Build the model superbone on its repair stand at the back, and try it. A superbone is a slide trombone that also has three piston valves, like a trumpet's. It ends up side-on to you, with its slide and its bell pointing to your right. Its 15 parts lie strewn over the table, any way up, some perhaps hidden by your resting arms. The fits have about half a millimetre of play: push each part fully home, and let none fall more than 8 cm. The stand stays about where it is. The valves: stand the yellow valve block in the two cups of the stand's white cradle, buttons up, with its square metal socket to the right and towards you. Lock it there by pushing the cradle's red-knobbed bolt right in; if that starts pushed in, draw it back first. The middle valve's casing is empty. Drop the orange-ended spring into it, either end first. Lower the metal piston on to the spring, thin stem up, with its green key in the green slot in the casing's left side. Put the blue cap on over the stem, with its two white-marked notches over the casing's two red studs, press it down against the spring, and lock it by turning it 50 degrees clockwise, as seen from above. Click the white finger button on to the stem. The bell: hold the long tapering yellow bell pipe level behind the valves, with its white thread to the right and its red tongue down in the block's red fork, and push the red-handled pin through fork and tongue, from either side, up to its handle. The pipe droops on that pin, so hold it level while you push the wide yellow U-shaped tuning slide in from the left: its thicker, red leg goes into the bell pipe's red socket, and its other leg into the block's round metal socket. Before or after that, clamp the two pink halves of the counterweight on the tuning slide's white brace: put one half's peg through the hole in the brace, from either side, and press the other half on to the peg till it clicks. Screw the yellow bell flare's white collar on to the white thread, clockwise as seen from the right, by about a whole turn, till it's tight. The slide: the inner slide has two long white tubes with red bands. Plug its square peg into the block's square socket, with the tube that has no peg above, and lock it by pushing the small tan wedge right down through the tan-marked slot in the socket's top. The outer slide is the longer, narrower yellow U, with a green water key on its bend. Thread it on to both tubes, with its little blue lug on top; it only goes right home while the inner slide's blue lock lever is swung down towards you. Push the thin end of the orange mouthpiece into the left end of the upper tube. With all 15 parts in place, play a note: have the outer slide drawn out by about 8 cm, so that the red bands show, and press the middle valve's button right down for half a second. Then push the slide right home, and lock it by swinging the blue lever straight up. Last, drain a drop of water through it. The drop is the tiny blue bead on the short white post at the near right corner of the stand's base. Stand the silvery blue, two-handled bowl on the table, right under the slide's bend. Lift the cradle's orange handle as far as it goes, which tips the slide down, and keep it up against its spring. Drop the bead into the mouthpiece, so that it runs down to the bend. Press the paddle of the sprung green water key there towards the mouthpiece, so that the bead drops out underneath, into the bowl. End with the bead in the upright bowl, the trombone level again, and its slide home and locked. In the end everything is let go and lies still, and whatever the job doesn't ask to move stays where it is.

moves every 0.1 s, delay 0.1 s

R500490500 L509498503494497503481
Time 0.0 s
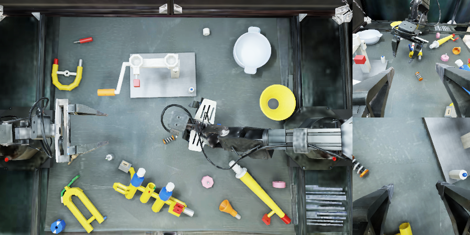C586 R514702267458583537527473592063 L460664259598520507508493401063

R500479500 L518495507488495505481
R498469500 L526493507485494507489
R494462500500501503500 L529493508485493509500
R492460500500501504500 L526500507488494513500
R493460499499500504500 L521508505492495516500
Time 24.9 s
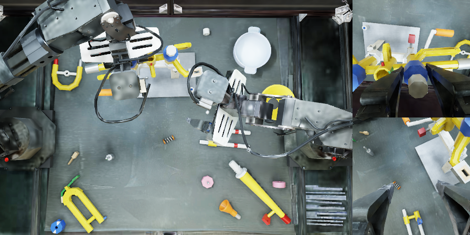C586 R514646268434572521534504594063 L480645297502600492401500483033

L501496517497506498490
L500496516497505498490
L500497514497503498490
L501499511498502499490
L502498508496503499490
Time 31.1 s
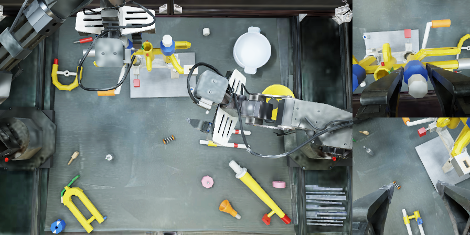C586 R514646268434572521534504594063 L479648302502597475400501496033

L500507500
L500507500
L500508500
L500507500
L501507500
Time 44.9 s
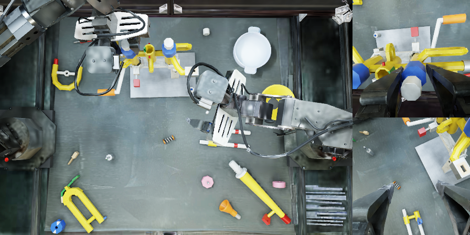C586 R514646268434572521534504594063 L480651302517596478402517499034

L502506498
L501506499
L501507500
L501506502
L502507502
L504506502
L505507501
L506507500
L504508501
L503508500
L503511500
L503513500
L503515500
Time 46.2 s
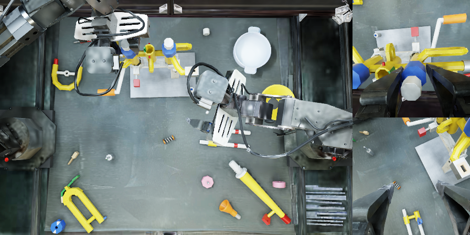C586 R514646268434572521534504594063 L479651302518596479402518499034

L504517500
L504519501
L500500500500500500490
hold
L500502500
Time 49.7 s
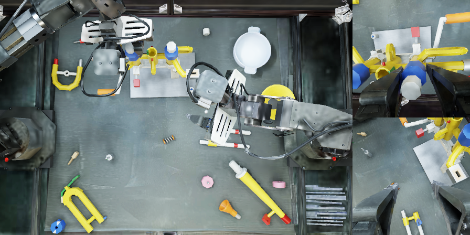C586 R513647269435572525537502593039 L481656302516596478401516499039

R478515503512506501471 L500481501
R477515504513506501484 L500477500
R477516505514507500500 L500479498501499502500
R474515504515508501500 L499486491504499505500
R473515504516508501500 L499492483506499507500
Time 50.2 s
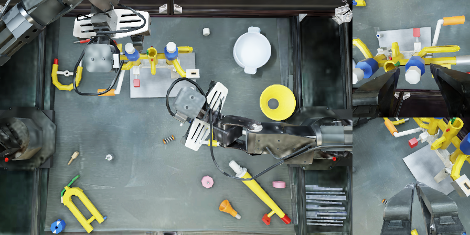C586 R502655270439564547550486585000 L480646301516597479401516498047

R471516505518509501500 L500496477508499508500
R470515507519510502500 L499496476508499507500
R469515506519511502500 L498499480507499507500
R468515506519511502500 L497502483506499507500
R470514505518510502500 L497503487505499506500
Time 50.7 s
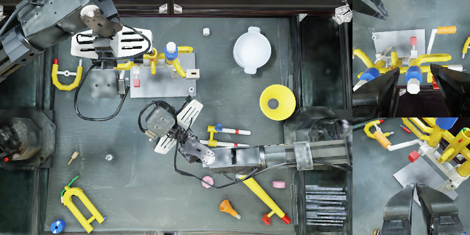C586 R490664272446550568562469572000 L480643293509599489400509498047

R474511505517509502500 L498504490504499505500
R483505503512507502500 L499504494503499504500
R486502502510506503500 L499505495502499504500
R487500503509506503500 L499505495502499504500
R490500502507504502500 L499505496501500504500
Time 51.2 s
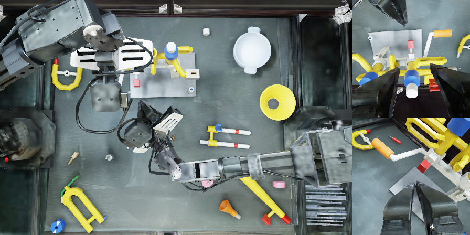C586 R480672273455533583570456556000 L479643289506600494400505497047

R493498503505503502500 L499505496501500503500
R493496504504503503500 L500505497501499503500
R496494505503503503500 L500505497501499503500
R498494506502502502500 L500505498
R499491508502501502500 L501505499
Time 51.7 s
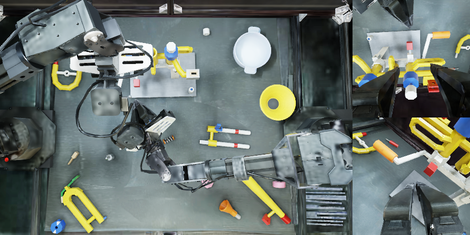C586 R477674274458529586572454552000 L479642288505600494400504497047

R500491510502501502500 L501505499
R501491511 L501505499
R501491513 L501505499
R502492513 L501505500
R502492512 L501505499
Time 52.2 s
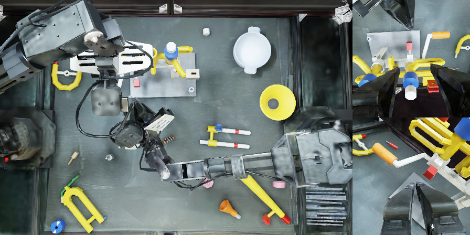C586 R477674275457528586572453551000 L479642288504600494400504497047

R502492509 L501505499
R503492507 L501505500
R503492506 L501505499
R503492506 L501505499
R503492506 L501505499
R503492506 L501505500
R503492506 L501505499
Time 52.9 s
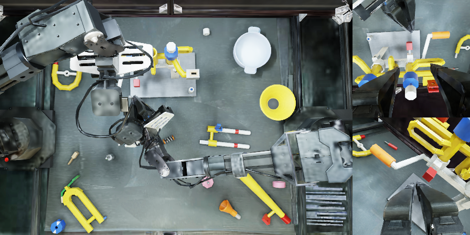C586 R476674276457528586572454551000 L479642288504600495400504496047

R503492506 L501505500
R502493505 L501505500
R503494504 L501505500
R502495502 L501505500
R502495502 L501505500
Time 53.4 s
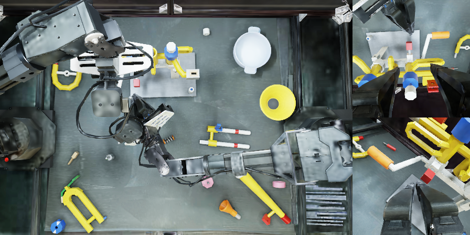C586 R476673278458528586573454551000 L479643288504600495400504496047

R502495501 L501504500
R502495500 L501502500
R502495501
R502495500
R502496500
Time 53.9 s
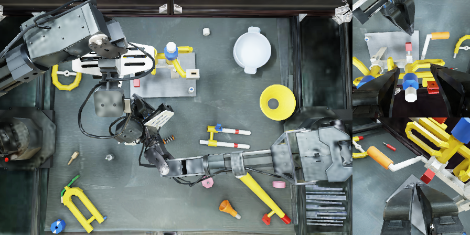C586 R476673278458528586573454551000 L479644288502600495400502496047

R502495500
R502495500
R502496500
R502496500
R501497500
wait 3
R501500502
R502501504500501500500
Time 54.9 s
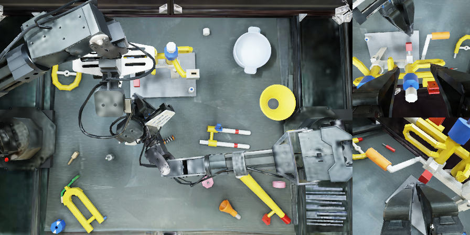C586 R477672278458527586573454550000 L479644288502600495400502496047

R503501506
R503502507499502499500
R504502508
R504502508
R502502507
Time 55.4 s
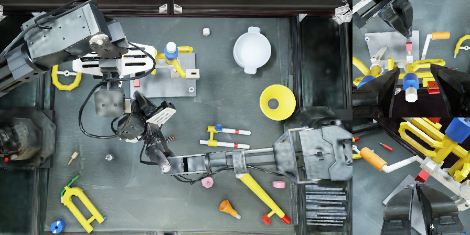C586 R478672280460528587574454549000 L479644288502600495400502496047

R501501506
R500501506
R500500506
R500501507
R500500507
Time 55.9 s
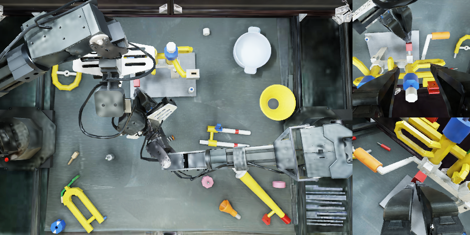C586 R478673282459528587574454549000 L479644288502600495400502496047

R501500508
R501501510
R501500510
R501500511
R501501511
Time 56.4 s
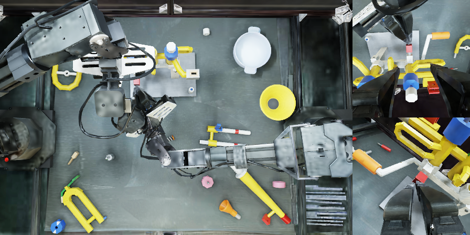C586 R478673283459528587574454550000 L479644288502600495400502496047

R501501511
R501500511
R501500510
R501501509
R501501507
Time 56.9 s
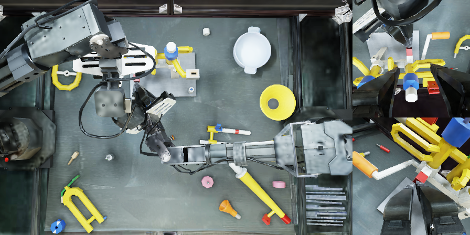C586 R478673285459528587574455550000 L479644288502600495400502496047

R501500506
R502501506
R502501506
R502501506
R502501506
R502500506
R502500506
R502500506
R502500506
R502500506
R502500506
R501500506
R501500506
R501500506
R502500506
R502500506
R502500506
R501500506
R502500505
R502500505
R501500506
R502500505
R502500506
R501500494
R502500485
R508498479499501500500
R511496474498499501500
R520490473496495502500
R527486474494493503500
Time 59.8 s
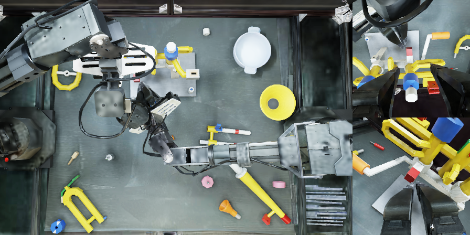C586 R484671285462529588575455548000 L479644288502600495400502496047

R521489477494493502500
R522490482493493502500
R526489483492492503500
R528485485491491504500
R529484488490491503500
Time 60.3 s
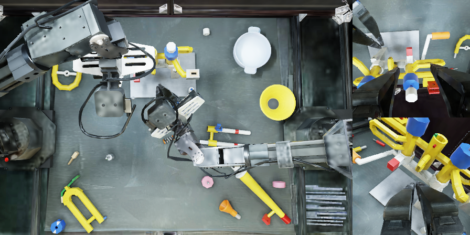C586 R495664282454535582573462557000 L479644288502600495400502496047

R529484493489491503500
R527484495489491502500
R523483497488490503500
R520480498487489503500
R512487496490491503500
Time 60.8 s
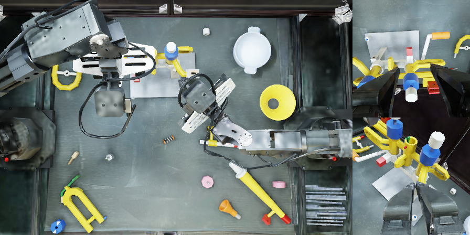C586 R510651285442545569567478571000 L479644288502600495400502496047

R505488497490491503500 L504510493501507500496
R501489497489490502500 L510520485501514499500
R497487500489490503500 L514528478501520499500
R492485501489492504500 L515531474501522499500
R488490496493494504500 L509521483501514500500
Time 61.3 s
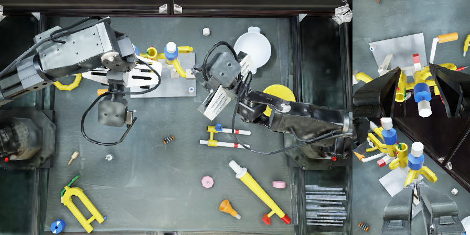C586 R515644290435550557561489579000 L483650283503600496401503513044

R486492494494495504500 L509522483501514500500
R484492494495494503500 L511528482501517500500
R486493494496495502500 L508523485501514500500
R486495495496496502500 L509524482501515501500
R484496494496495502500 L511528481501517501500
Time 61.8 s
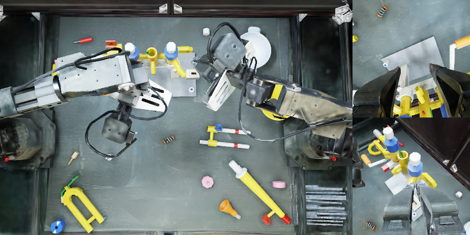C586 R514639292432552551558496581000 L489659274503600497407504537044

R484498493497496502500 L508523485501513501500
R484500494497497501500 L509525482501515500500
R483501493497496500500 L511528481501518500500
R484502493498496500500 L508523486501513500500
R485503494498497500500 L509524482501514501500
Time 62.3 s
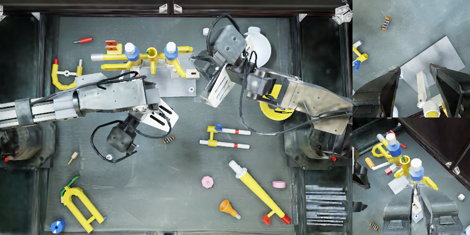C586 R512637293430552549557499582000 L494669265504600498419504558044

R485503493498497500500 L510528481502518501500
R485503493498496500500 L508523485501514501500
R486503493498496500500 L508524482501515500500
R486503493498497501500 L510528481501517500500
R486503492498497501500 L507523485501513500500
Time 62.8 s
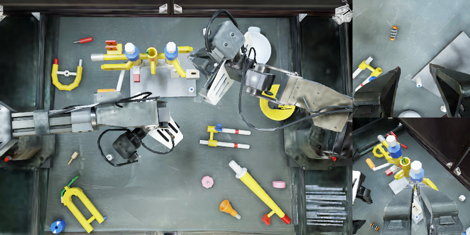C586 R512637294430552548556500583000 L499679257504600499434504575044

R486504492499497500500 L507523483501514501500
R486504491499497500500 L509525483501517500500
R486504491499497500500 L506520487501513501500
R487504491499497500500 L505519488501510500500
R487504491499497500500 L505520489501510500500
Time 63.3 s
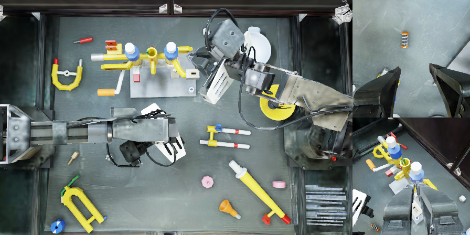C586 R511636294429552548556500583000 L503687251504600499449503586044

R487504491499497500500 L504516492501508500500
R487505490498497500500 L500516494501505501500
R486505490498497500500 L499516497501503501500
R487505490498497500500 L498515497501503501500
R487505491499497500500 L497514498
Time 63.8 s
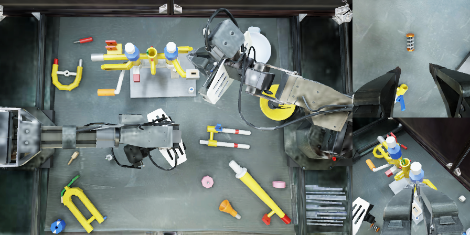C586 R511636294429552548556500583000 L505694248505600499456503590044

R487504491499497500500 L497512499
R487505491499497500500 L497512499
R487505490498497500500 L497511500
R487505490498497500500 L497510500
R487505490498497500500 L497509500
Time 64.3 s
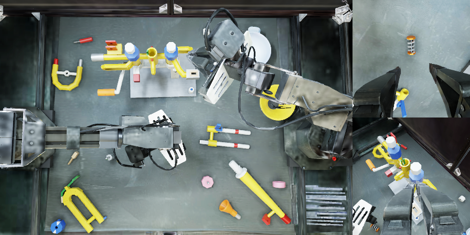C586 R511636294429552548556500583000 L505697247505600500457502590044

R487504491499497500500 L497509499
R487504491499497500500 L497506500
R487504491499497500500 L497504499
R487505490499497500500 L496503500
R487505490498497500500 L497503499
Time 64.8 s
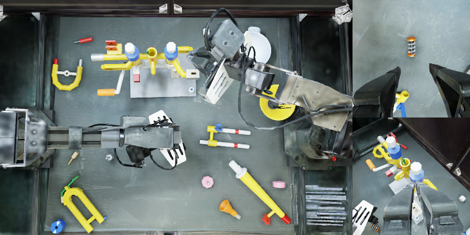C586 R511636294430552548556499583000 L505699247505600500457503590044

R487504490498497500500 L497503500
R487505490498497500500 L497503499
R487504491499497500500 L497502499
R487504491499497500500 L497502499
R487504490499497500500 L497502500
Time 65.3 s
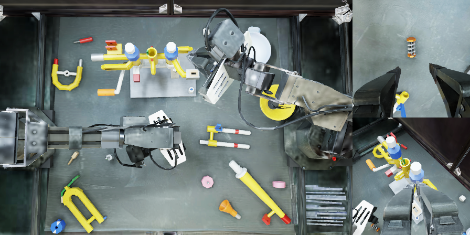C586 R511636294430552548556500583000 L505699247505600500457502590044

R487504490499497500500
R486504490499497500500
R487505490498497500500
R487505490498497500500
R486504490498497501500
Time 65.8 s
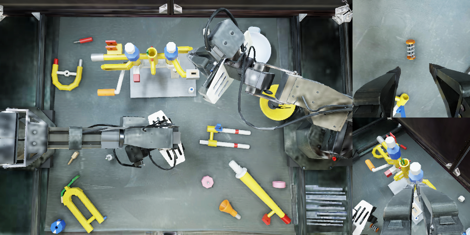C586 R512636295430552549557499583000 L504700247504600500457502590044

R486504490499497500500
R487504490498497500500
R487505490498497500500
R487505490498497500500
R487505490499497500500
R487505490499496500500
